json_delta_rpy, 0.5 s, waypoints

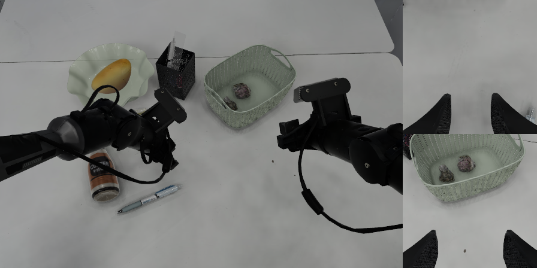R 352 -194 178, 66 20 -73, 29 -96 0, 53. L 359 68 85, 34 -24 -91, -76 -64 -12, 32. Camera 22 -14 695, 51 0 -86, 1 -100 0

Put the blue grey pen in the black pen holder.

{"right": {"position": {"x": 0.0, "y": 0.1, "z": -0.1}, "rotation": {"roll": 0.1, "pitch": 0.1, "yaw": 0.1}, "grip": 0.55}, "left": {"position": {"x": -73.7, "y": -10.8, "z": -24.1}, "rotation": {"roll": 14.7, "pitch": 20.0, "yaw": -11.1}}}
